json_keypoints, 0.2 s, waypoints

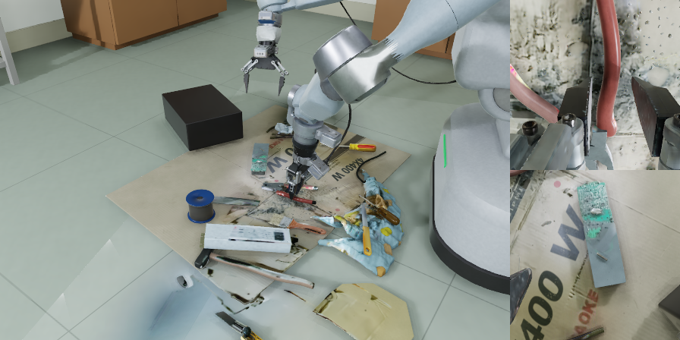R 572 -186 209, -3 45 -89, 100 8 0, 101. L 406 50 26, 12 -4 -99, 31 95 0, 27. Camera 197 1084 791, 25 -80 -55, -95 -30 0
{"right": {"points": [576.4, -240.2, 316.6, 511.9, -191.1, 209.3, 632.9, -181.7, 209.6]}, "left": {"points": [391.3, 54.7, 144.8, 413.5, 72.6, 25.8, 398.7, 27.8, 25.7]}}

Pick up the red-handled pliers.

{"right": {"points": [575.4, -241.2, 316.5, 510.9, -192.2, 209.1, 632.0, -182.6, 209.5]}, "left": {"points": [391.1, 53.8, 140.6, 412.8, 71.2, 21.6, 398.3, 27.5, 21.5]}}
